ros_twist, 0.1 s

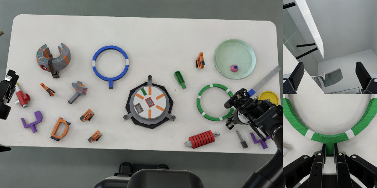R 342 -348 29, 6 6 -100, 72 -70 0, 18. L 417 480 320, 96 -29 2, -10 -26 96, 88. Camera 140 29 1358, 21 1 -98, 5 -100 0

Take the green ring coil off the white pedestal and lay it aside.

right_twist: {linear: {x: 0.009, y: -0.003, z: -0.015}, angular: {x: 0.00, y: 0.00, z: 0.00}}
right_gripper: {position: 0.000}
left_twist: {linear: {x: 0.000, y: 0.000, z: 0.000}, angular: {x: 0.00, y: 0.00, z: 0.00}}
left_gripper: {position: 0.088}
